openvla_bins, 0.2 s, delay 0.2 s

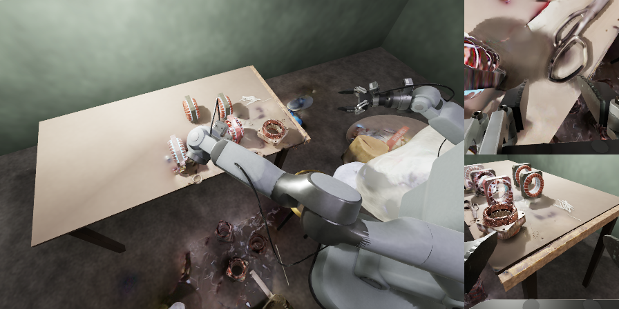R 451 -232 929, -92 -7 37, 27 -81 52, 100. L -41 13 905, 11 18 98, 86 47 -18, 49. Camera 825, 0 -54 -84

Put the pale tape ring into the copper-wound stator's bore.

128 128 128 128 128 128 255 99 145 114 111 103 141 61
